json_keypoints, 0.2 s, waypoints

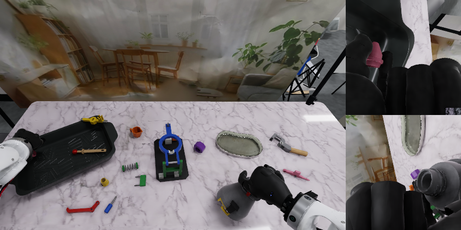R 339 -276 149, 44 -23 -87, -74 -65 -20, 59, tips -34 -111 190, -18 -193 203, -24 -135 99, -2 -129 88, 10 -129 84. L 478 545 63, -9 30 -95, 95 30 0, 20, tips -12 141 196, 0 163 186, -23 135 90, -9 132 79, 7 126 76. Camera 96 -11 705, 68 0 -73, 0 -100 1
{"right": {"points": [286.9, -248.3, 253.6, 368.2, -250.9, 157.0, 310.1, -301.8, 141.6], "thumb": [-34.0, -110.9, 189.8], "index": [-18.5, -192.6, 203.3], "middle": [-23.8, -134.8, 98.7], "ring": [-2.5, -129.2, 88.3], "little": [10.4, -128.7, 84.2]}, "left": {"points": [488.6, 509.6, 177.1, 497.2, 551.1, 63.1, 458.6, 539.0, 62.9], "thumb": [-11.5, 140.5, 196.5], "index": [0.2, 163.2, 185.7], "middle": [-22.6, 134.6, 89.7], "ring": [-9.5, 132.1, 79.2], "little": [6.8, 125.9, 75.8]}}

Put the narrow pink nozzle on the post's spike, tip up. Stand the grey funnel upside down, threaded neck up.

{"right": {"points": [277.6, -217.8, 250.7, 360.6, -232.5, 159.6, 316.7, -277.6, 149.2], "thumb": [-34.2, -111.0, 189.8], "index": [-18.5, -192.7, 203.3]}, "left": {"points": [488.8, 509.5, 177.2, 490.9, 549.0, 63.0, 465.1, 540.9, 63.0], "thumb": [-11.7, 140.4, 196.6], "index": [0.1, 163.5, 185.9]}}
